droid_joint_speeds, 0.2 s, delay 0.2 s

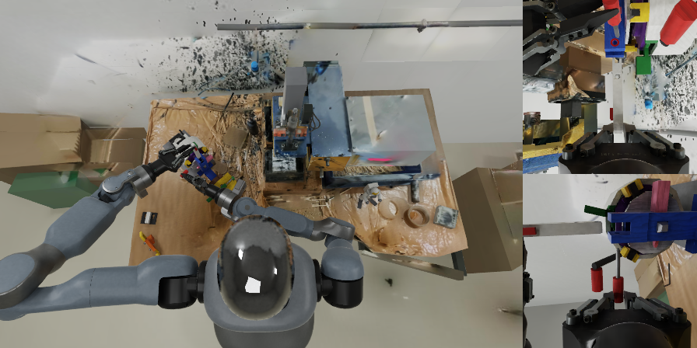R joints -33 77 -41 104 118 16 17, 398 299 200, 52 85 -12, -10 -9 -99, 15. L joints 48 19 9 -118 93 19 -25, 465 244 321, 67 -69 -26, 72 69 1, 14. Camera -16 -15 1283, 36 1 -93, -1 -100 -1

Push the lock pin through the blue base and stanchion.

[0.14, -0.03, -0.12, -0.01, 0.13, 0.11, -0.06, 1.00, 0.00, 0.00, 0.00, 0.00, 0.00, 0.00, 0.00, 1.00]
